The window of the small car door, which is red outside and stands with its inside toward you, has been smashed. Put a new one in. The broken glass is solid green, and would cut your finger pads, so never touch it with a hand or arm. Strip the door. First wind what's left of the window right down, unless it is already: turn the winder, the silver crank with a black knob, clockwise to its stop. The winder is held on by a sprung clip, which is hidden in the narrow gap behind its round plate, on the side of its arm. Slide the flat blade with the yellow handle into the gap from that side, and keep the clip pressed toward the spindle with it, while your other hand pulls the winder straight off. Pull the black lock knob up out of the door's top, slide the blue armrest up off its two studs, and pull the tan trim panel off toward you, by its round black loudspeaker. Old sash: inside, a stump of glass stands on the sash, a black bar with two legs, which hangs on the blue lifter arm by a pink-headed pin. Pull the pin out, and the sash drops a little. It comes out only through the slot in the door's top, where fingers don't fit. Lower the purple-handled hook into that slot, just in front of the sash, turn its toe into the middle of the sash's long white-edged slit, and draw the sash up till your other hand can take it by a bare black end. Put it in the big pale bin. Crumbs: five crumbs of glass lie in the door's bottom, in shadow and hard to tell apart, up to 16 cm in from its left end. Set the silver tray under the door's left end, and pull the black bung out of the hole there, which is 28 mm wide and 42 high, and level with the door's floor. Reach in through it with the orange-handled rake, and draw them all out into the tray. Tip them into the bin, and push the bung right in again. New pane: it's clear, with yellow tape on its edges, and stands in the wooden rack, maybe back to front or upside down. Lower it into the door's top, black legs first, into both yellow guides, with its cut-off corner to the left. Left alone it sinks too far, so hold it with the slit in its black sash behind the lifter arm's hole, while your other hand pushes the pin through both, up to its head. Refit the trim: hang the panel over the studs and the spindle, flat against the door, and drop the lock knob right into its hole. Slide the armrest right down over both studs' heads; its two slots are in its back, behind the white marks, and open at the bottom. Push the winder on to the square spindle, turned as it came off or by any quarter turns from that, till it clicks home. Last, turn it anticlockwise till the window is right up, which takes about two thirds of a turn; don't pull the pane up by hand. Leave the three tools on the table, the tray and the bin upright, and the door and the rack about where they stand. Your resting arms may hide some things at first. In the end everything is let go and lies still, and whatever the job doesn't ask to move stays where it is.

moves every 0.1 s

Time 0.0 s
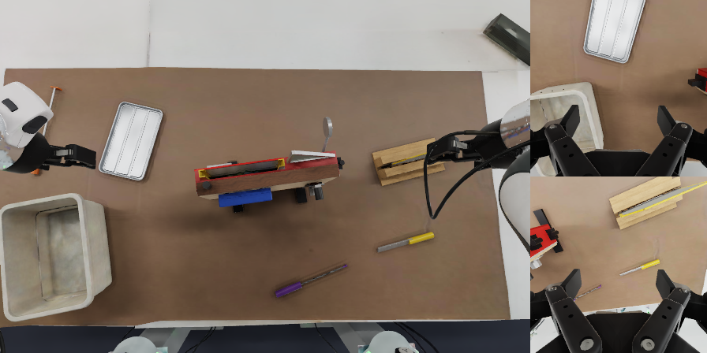C582 R592631275503600494599497488087e602575161 L404640274498600498600502504088e402576155

L512502495503507502464
L523504490506515504464
L543508480512527509465
L557510469516537513481
L567511459520544515500
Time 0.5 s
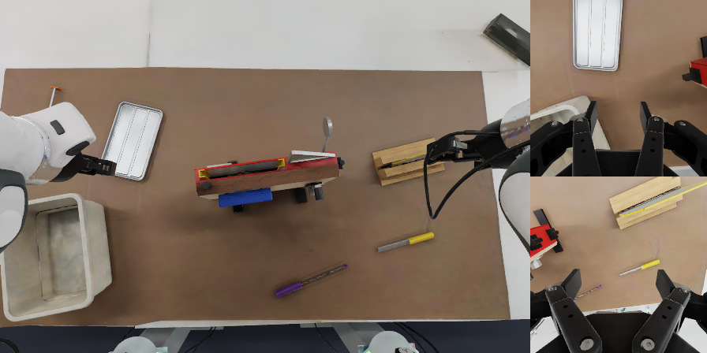C582 R592631275503600494599497488087e602575161 L415643274494600506599507485052e403575150

L571511452521548516500
L569512450522549517500
L566513451522549518500
L566514454521548522500
L566514457520547525500
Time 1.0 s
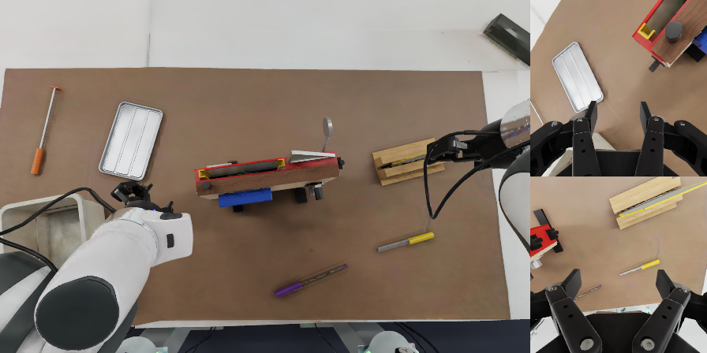C582 R592631275503600494599497488087e602575161 L448648258486590541565539435052e403574126

L568513459519544529500
L570512461519542532500
L571511463518541535500
L572510464518539536500
L574509466519537536500
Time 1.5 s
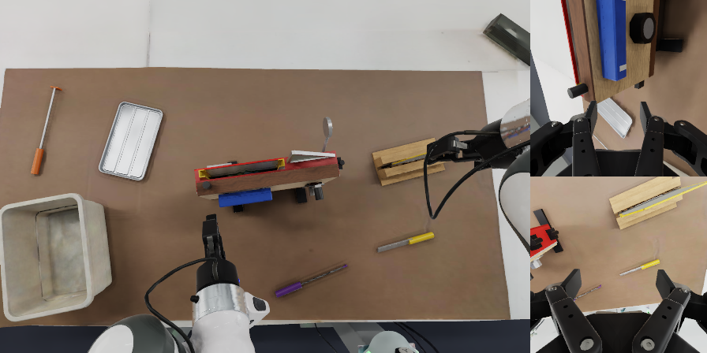C582 R592631275503600494599497488087e602575161 L476652243481570569500570429052e407576119

L576511467518536536500
L576513470518533538500
L577514472517530539500
L575518493516524541500
L559515505510515529500
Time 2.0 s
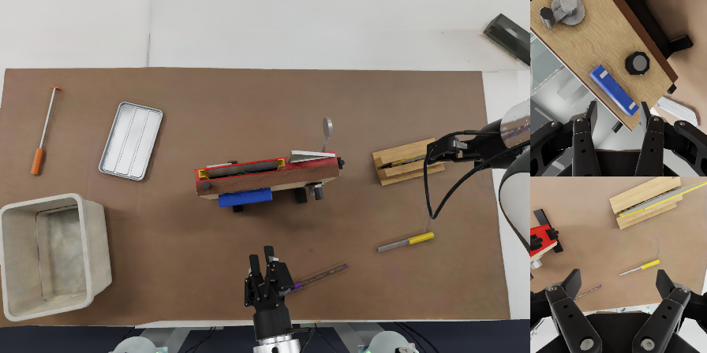C582 R592631275503600494599497488087e602575161 L502656230484540590438567459052e415576127

L556522520507511529500
L544522526503507522500
L549530536505506529500
L540528528503504522500
L549535533506506531500
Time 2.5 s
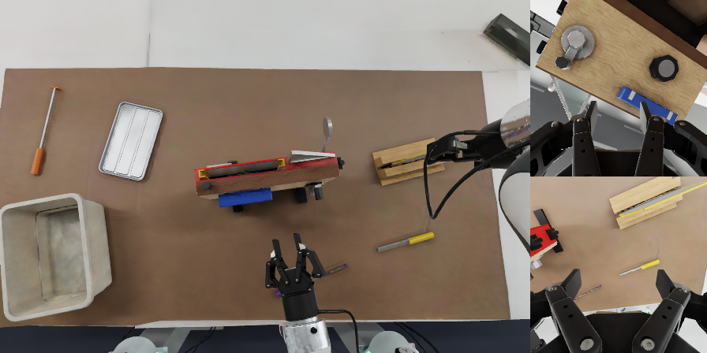C582 R592631275503600494599497488087e602575161 L514661238482525595417548472052e425580159

L555538537509507537500
L560538543513508543500
L555537538512506538500
L547532532510505532500
L532517521507502520500
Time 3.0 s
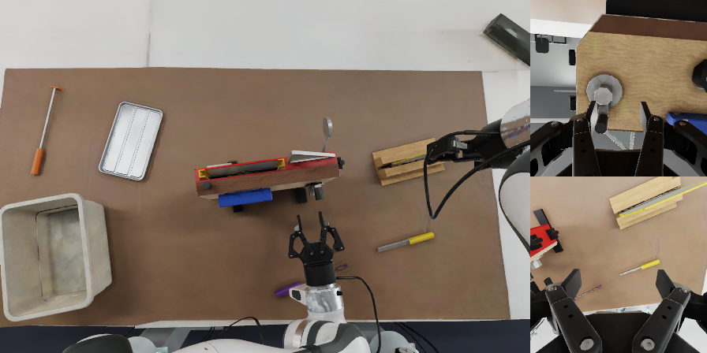C582 R592631275503600494599497488087e602575161 L531676253485505599401505485052e444601180

L520502512505501511500
L513491505504500505500
L509487502503500503500
L508488501503501502500
L506490500503501502500
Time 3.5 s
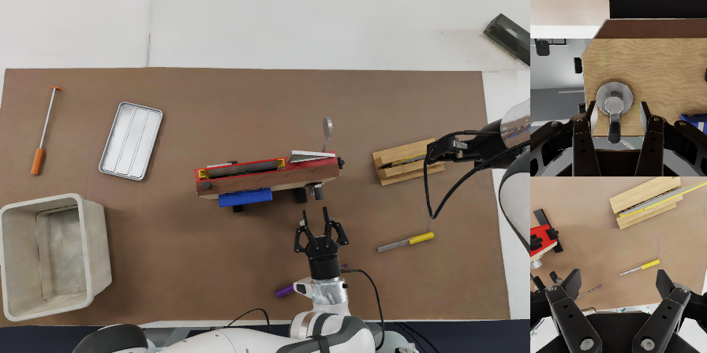C582 R592631275503600494599497488088e602575161 L534677255485503599401499485052e448605182

L505493500503501502500
L503496500
L502498500
hold
hold
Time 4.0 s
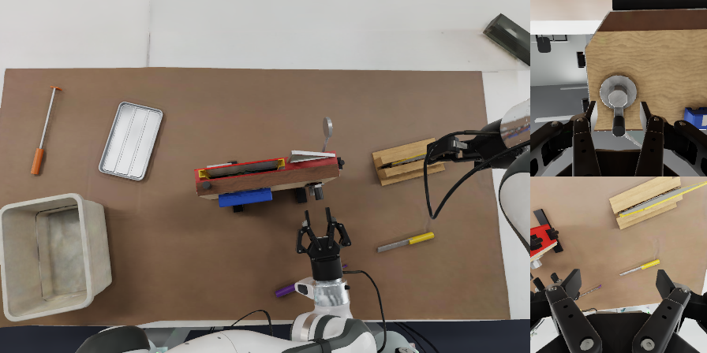C582 R592631275503600494599497488088e602575161 L536675255486500599401498486052e448605181

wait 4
L499501506
L499500512
L498500517
L498500520
L499502521
L500503522
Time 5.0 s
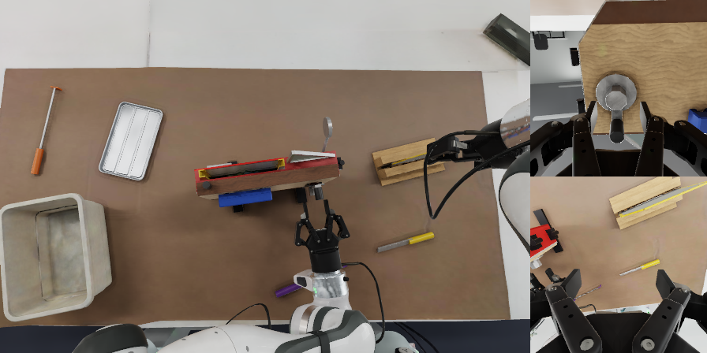C582 R592631275503600494599497488088e602575161 L534674260485498599401498485052e448606182

L500503521497501499500
L501504519497501499500
L501504517
L501505515
L502505511
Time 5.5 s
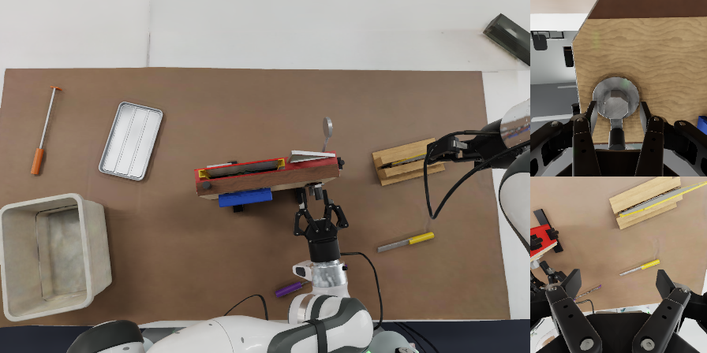C582 R592631275503600494599497488088e602575161 L533673266484499599401498484052e447606183

L502506507
L503506504
L503506503
L503506503498502499460
L503506503498502499460
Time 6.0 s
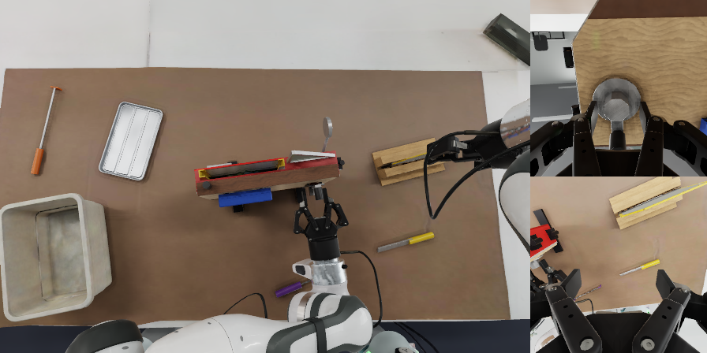C582 R592631275503600494599497488088e602575161 L534673267485499599401498485043e447606183

L502505503498501499460
L500504502499501500465
L500504502499500500473
L500504502499500500473
L500504502499500500473
L500504502
L500504502
L500504502
L500504502
L500504502
L500504502
L500504502
L500504502
L500504502
L500504502
L500504502
L500504502
L500504502
L500504502
L500504502
L500504502
L500504502
L500503502498500508490
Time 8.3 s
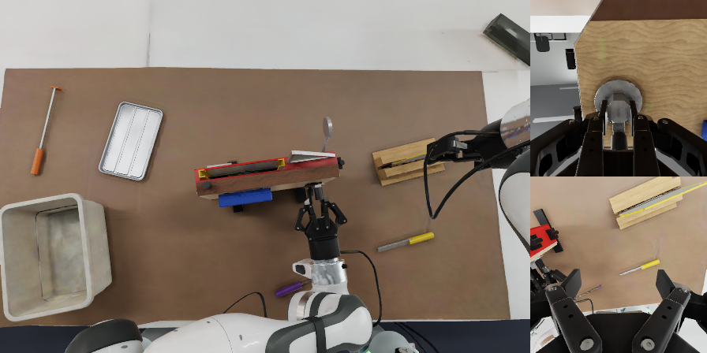C582 R592631275503600494599497488088e602575161 L534674267486500599401497486027e446606184

L500503502497500517490
L501502501496500531490
L501501501494500541490
L501501501493500550490
L501500501493499557490
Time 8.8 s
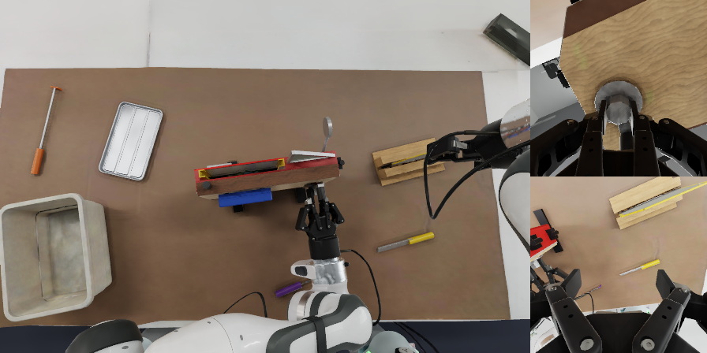C582 R592631275503600494599497488088e602575161 L534674267486499599412455487029e447606183

L502500500492499560490
L502500500492499561490
L503500500491499562490
L506499500490500563490
L509499500490501560490
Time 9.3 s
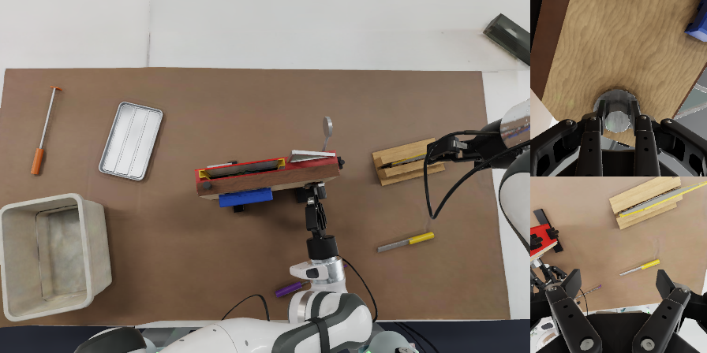C582 R592631275503600494599497488088e602575161 L532675267483498599466406493030e449606181

L511499501490502557490
L500500500500500500472
L500500500500500500472
L500500500500500496472
hold
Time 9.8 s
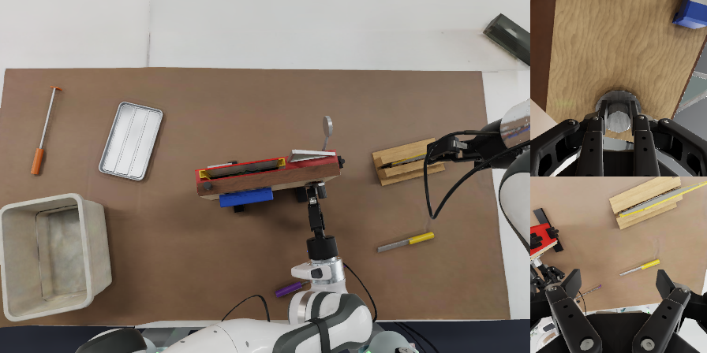C582 R592631275503600494599497488088e602575161 L532675267483498599476403494028e449605180

hold
R505511493498505504460 L500500500500500498516
R509522487496510507460 L500500500500500498516
R518541475493519514461 L500500500500500498516
R524554466491526518478 L499499500501500498511
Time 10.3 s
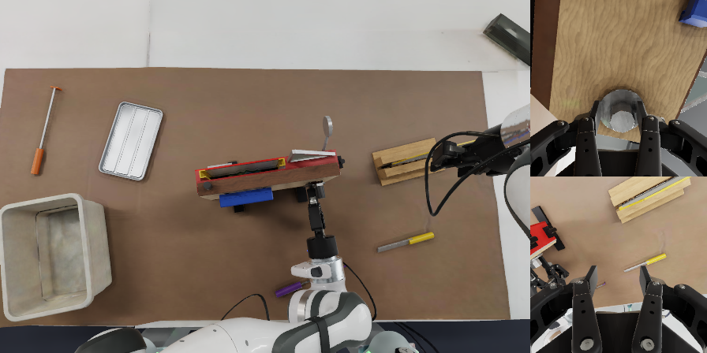C582 R595638273495599489598503478050e604575161 L533676267484499599475403495044e449606180

R529564458490531522495 L498496498
R531567452489534523500 L498496497
R529568449487535523500 L499495498503499492500
R527567448486535522500 L500495498504499485500
R525567449483534521500 L502494499505499474500
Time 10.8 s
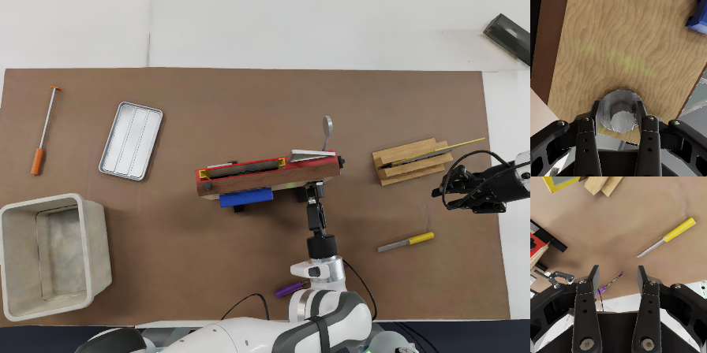C582 R608664257461589479577519440047e609575159 L533676268484499599465407494044e449606180

R524566451481533521500 L503494500506499467500
R524567455478531521500 L504494500506499463500
R525569459476530521500 L505496500506499461500
R525568462474527521500 L505497499506500458500
R525566465473526521500 L504499498506500456500
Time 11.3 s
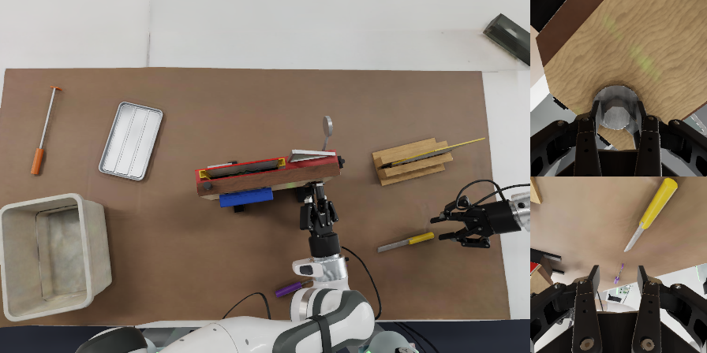C582 R620690239432569476545513412047e616578167 L534675269484499599424436487044e449606181

R520554473477522518500 L503499497506500455500
R516543480481518515500 L502499498506500455500
R509523491488511510500 L501499498505500462500
R503506500494506506500 L501499499504500469500
R500496506498503503500 L501499499503501481500
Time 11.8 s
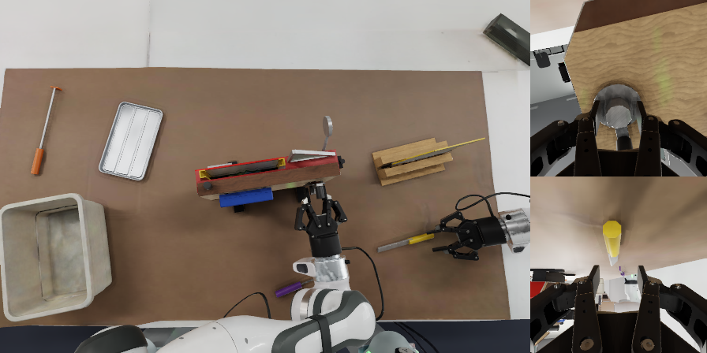C582 R625706231419554476528500404047e625586180 L534675268483500599403482484044e449606181

R499491507 L502498498502501490500
R498491506 L502498498501501495500
R498492505 L502498498
R498494503 L502498498
R499496501 L501499498
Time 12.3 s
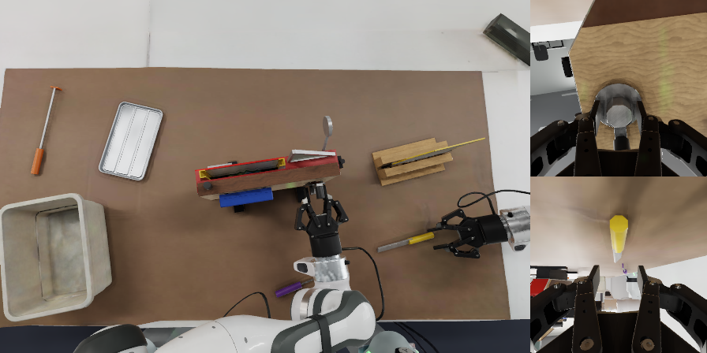C582 R625704232418553477527500404047e625586180 L534675268484500599402489484044e449606181

R499497500 L501499498
R500498499
hold
L498500498
L498499498
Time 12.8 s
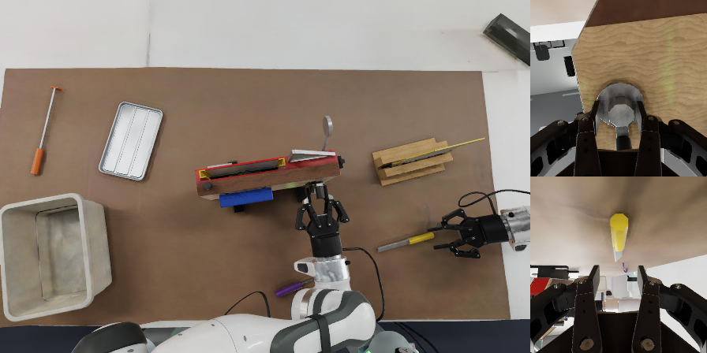C582 R625703232418553477526500404047e625586180 L535675268484501599402489484044e448606182

L498499499
hold
hold
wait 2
R498508498 L499499500500501497500
R498515498 L499498500501502493500
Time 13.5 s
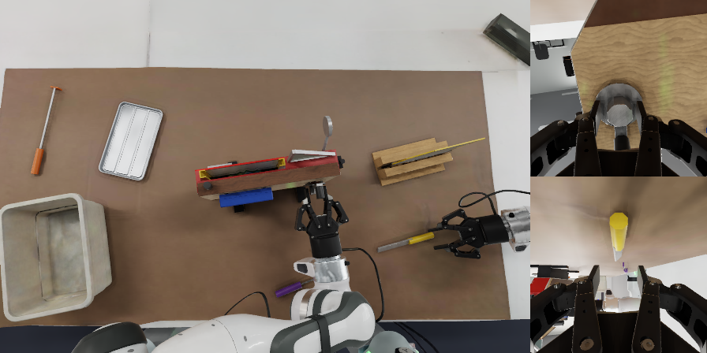C582 R625703232418552477526500404047e625586180 L535675268484500599402491484044e448606182

R498519499 L499498500501502494500
R499523501 L499498500500502496500
R500526503 L499498499500502498460
R501529504 L500497499499502499460
R501528504 L500497499499502500460
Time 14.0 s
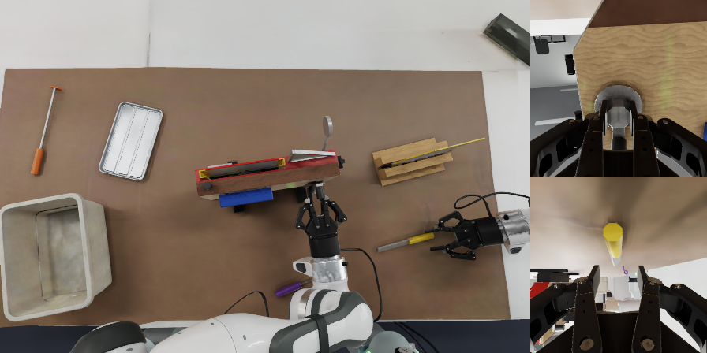C582 R624707231418552478525498403047e626587181 L534675268485500599401495485027e448606182

R501526504 L500496500499501500473
R501524505 L500496500499501500473
R501522505 L500497500499501500473
R501519506 L500497500
R501516506 L500497500
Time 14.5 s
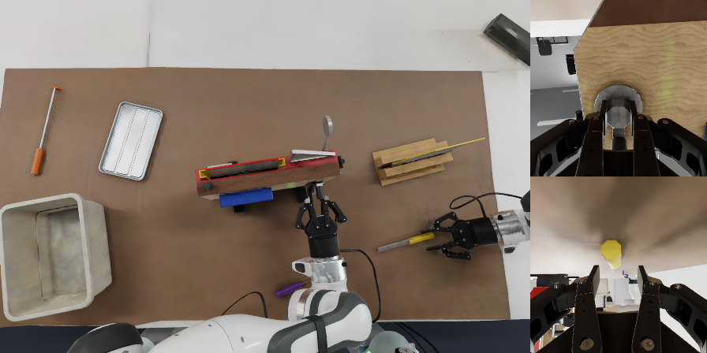C582 R624711231417552478525498403047e626589183 L534675268487501599401495487027e447605182

R502514506 L500497500
R502513506 L500497500
R502513506 L500497500
R502512505 L500497500
R502509504501499500460 L500497500
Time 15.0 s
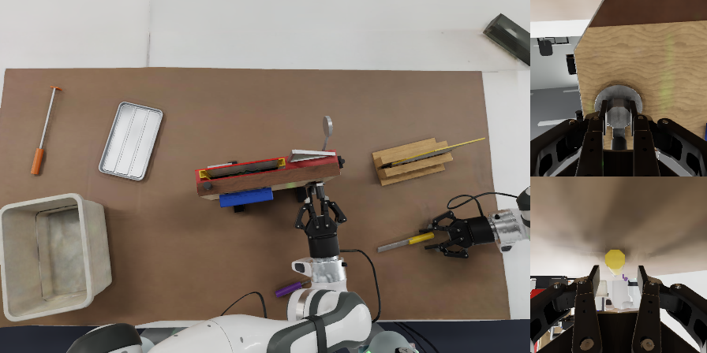C582 R624714231418553478526500403047e627590185 L534675268487501599401495487027e447605182

R502505503500500500460 L500497500
R502501502500500500460 L500497500
R501498501500500500470 L500497500
R500498499500500500481 L500497500
R500498498499500500481 L500497500
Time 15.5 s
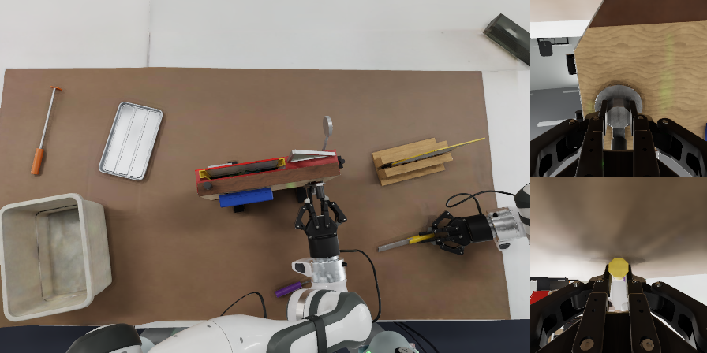C582 R625715233418553478526500403018e627591186 L534675268487501599401495487027e447605182

R500498498499500500481 L500497500
R500498498 L500497500
R500498498 L500497500
R500498498 L500497500
R500498498 L500497500
R500489498 L500497500
R500481498 L500497500
R500469498 L500497500
R501460498 L500497500
R501457497 L500497500
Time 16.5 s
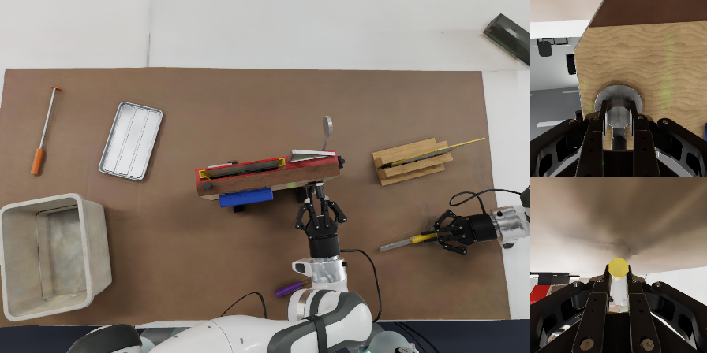C582 R624710233417552478526500403018e627589184 L534675268486502599401495487027e447605182

R502459495 L500497500
R501470494 L500497500
R501482493 L500497500
R500490492 L500498500
R499495492 L500498500
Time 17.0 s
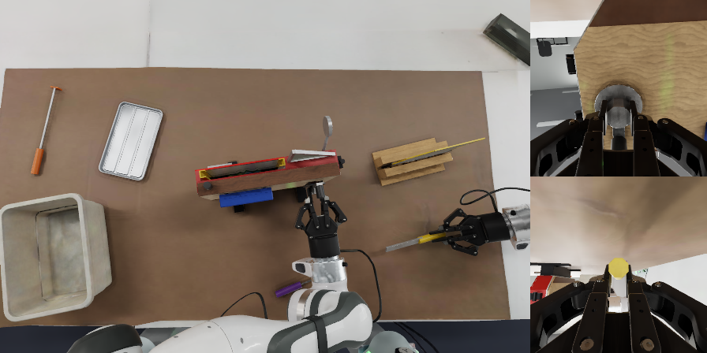C582 R625702234418553478526501403018e625586180 L534675268486501599401495486027e447605182

R499496492 L500498500
R499496492
R500495493
R500495495
R499495497
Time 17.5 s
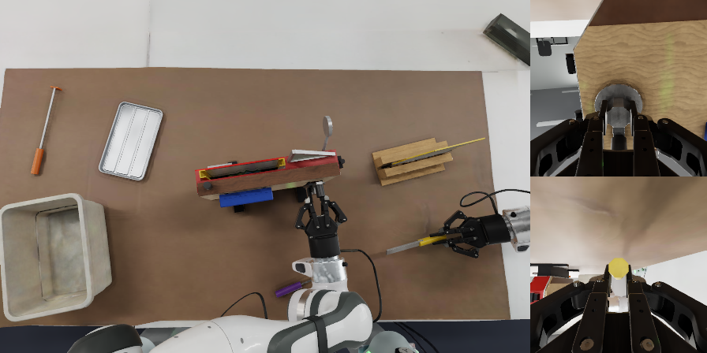C582 R625701232418552477526499403018e625586179 L534675268486501599401495486027e447605182

R499497499
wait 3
R500502501
R501502501
R501502501
R501502501
R501502501
R501502501
R501502501
R494495504507494501490
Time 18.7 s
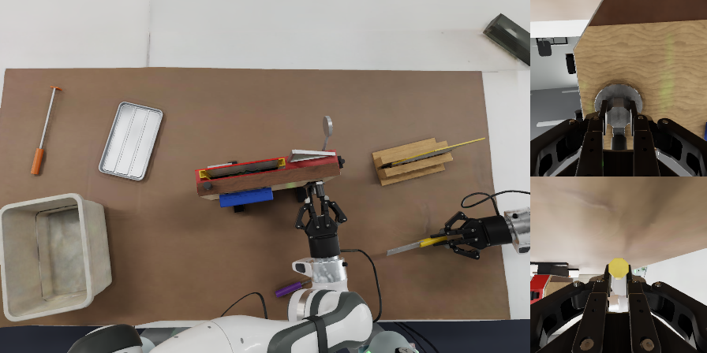C582 R624700232418552478526500403018e624585178 L534675268486501599401495486027e447605182

R487487507514488502490
R475474512525478504490
R466461515534471505490
R459451517540466506490
R456446517543463506490
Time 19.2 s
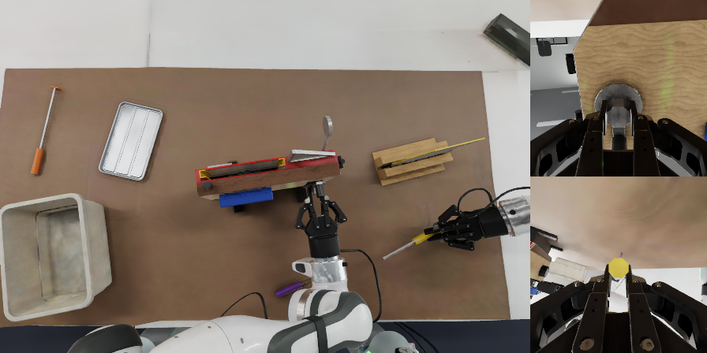C582 R615692237422556473551532420018e620581173 L534675268486501599401495486027e447605182

R455444515545462507490
R456445514545461508490
R456447514544460509490
R457449514542460509490
R457449515541458510490
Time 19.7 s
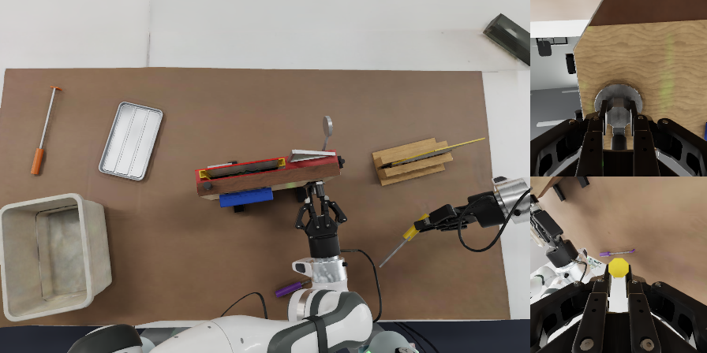C582 R599674243429564470570566474018e612576163 L534675268486501599401495486027e447605182

R457449516540457511490
R458449516538456511490
R458450517537455511490
R459450517536454511490
R458450518536454512490
